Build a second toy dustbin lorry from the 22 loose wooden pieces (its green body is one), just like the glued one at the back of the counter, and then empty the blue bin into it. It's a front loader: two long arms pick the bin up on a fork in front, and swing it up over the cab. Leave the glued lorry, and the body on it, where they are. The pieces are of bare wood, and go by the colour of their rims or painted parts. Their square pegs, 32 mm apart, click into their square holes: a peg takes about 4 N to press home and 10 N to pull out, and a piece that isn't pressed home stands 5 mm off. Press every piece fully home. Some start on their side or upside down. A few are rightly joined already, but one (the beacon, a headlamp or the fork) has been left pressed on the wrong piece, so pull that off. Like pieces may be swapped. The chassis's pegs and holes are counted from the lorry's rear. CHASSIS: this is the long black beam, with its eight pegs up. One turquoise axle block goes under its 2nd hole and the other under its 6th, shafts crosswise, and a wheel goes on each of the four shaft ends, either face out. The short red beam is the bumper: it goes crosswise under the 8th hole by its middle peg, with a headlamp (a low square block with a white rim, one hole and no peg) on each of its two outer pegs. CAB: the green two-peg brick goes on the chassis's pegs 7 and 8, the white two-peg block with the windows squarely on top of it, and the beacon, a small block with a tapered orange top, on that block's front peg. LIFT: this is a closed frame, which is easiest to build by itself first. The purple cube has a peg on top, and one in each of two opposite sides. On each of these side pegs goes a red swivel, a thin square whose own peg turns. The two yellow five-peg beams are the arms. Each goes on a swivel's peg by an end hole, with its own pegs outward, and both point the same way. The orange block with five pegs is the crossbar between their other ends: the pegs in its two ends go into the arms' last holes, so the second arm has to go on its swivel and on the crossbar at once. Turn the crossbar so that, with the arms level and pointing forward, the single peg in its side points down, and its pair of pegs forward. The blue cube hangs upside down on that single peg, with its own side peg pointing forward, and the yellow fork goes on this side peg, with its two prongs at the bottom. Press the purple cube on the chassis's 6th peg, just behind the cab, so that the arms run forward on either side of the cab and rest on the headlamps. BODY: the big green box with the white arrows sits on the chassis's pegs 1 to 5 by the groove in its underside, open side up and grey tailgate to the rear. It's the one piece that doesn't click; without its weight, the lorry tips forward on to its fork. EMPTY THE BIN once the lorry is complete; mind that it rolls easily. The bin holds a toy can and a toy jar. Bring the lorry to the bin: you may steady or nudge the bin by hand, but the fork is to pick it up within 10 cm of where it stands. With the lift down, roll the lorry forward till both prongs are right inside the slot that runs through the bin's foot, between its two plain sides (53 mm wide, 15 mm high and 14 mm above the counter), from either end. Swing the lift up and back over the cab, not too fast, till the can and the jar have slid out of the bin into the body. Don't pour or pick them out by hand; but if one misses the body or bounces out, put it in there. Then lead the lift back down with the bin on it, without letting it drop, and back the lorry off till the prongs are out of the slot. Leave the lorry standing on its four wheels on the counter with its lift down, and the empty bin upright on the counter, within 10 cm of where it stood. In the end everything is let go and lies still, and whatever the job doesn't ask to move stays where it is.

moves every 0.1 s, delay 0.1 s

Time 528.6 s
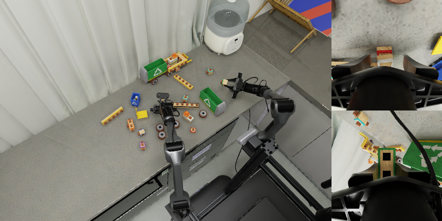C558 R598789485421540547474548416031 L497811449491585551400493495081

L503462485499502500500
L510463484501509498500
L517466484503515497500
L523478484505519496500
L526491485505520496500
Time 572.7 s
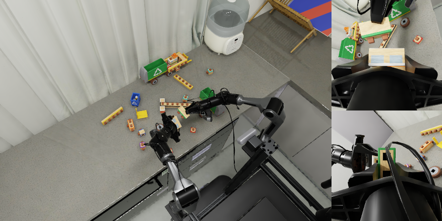C558 R529760413406513469488573567031 L516765400530559575545560434063

L491497513500499505490
L491497513500499506490
L491497513500498506490
L491496509501498505490
L491496507502498504490
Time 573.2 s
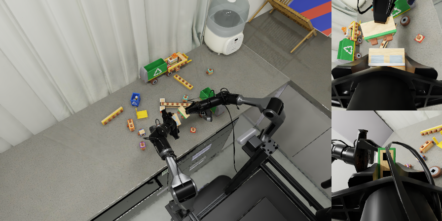C558 R529760413406513469488573567031 L516765404530562573543559432063

L492496505502498504490
L491496505502497504490
L491495504503497504490
L491495504503497504490
L492495504503497504490
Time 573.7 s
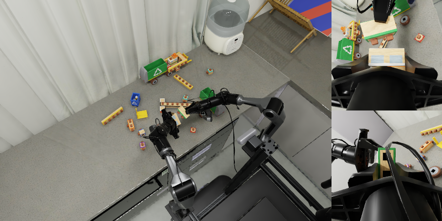C558 R529760413406513469488573567031 L516765404529562572542559432063

L494495504502498503490
L496496503502498502490
L498498501
hold
hold
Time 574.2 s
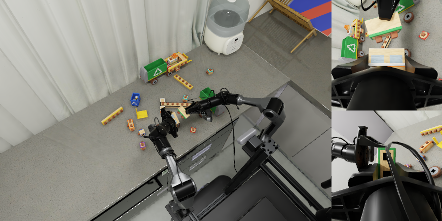C558 R529760413406513469488573567031 L514764405526562574542562434063

hold
hold
L505498499
L509494498500501500490
L509494500
L508494502
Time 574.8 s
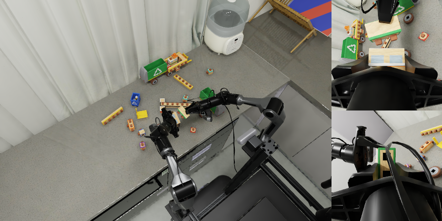C558 R529760413406513469488573567031 L516763405526562574542562434063

L506494503
L503495503
L500496503
L499497502
L499497502
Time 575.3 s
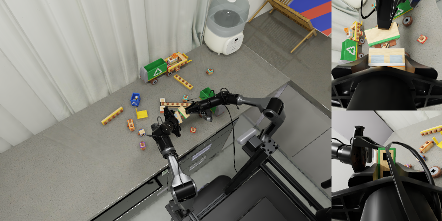C558 R529760413406513469488573567031 L518762405527562574542562433063

L499497502
L498497502
L499498502
L499499501
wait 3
L500502501
L501504501
L502506501
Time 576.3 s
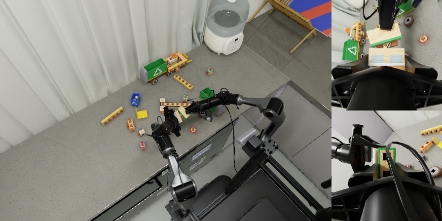C558 R529760413406513469488573567031 L518761406526561575541563434063

L503508501
L503511500
L504511500
L504511500
L504510500
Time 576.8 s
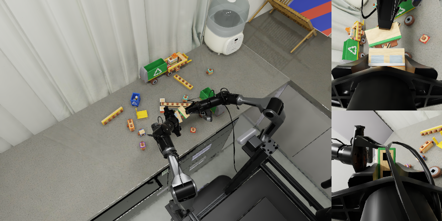C558 R529760413406513469488573567031 L518763406525561575542563435063

L504509499
L504507499
L506507499502503495490
L507507499505503491490
L508508499506504488490
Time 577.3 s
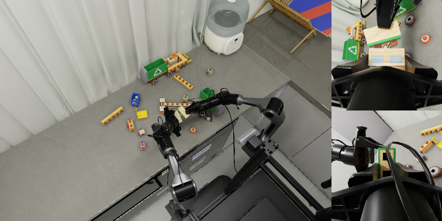C558 R529760413406513469488573567031 L518764407527558577544564437063

L509507498507504486490
L509507498507505486490
L510507498508505486490
L511506498508505485490
L512506498507505484490
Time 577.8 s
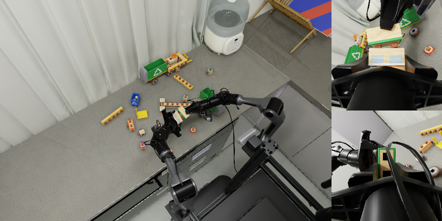C558 R529760413406514470489573568031 L519765408536542583553565445063

L511505498504505488490
R501499499 L510503497502505492490
R501499498 L510501496500505494490
R501499497 L509499495499505495490
R501499497 L509496495497506493490
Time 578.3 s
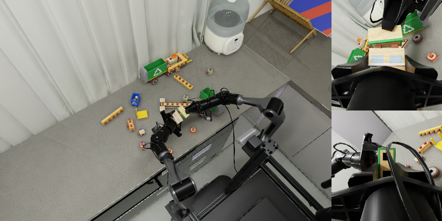C558 R529760414406514470489572568031 L519766409538536585556564448063

R501499497 L509494494495507492490
R501499498 L509495494494507492490
L509496494495507492490
L508497495500504496490
L508498496505502499490
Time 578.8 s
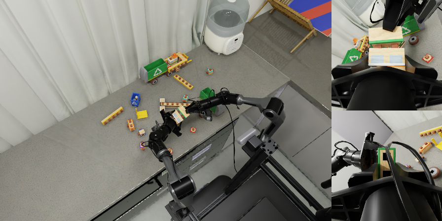C558 R529760414405513470489573567031 L519765409542539582557559443063

L507498496507500501490
L508498496508499501490
L508498496507500500490
L508498496505501499490
L510498495500504495490
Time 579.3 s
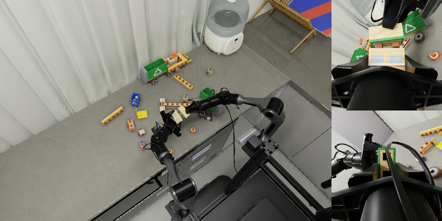C558 R529760413406513469487573567031 L518766410535535587556567451063

R499502502 L512495494496507492490
R499502502 L515494494497504488490
R499502503 L517495494499500485490
R499502503 L517496494500500488490
R499502502 L515495494501502491490
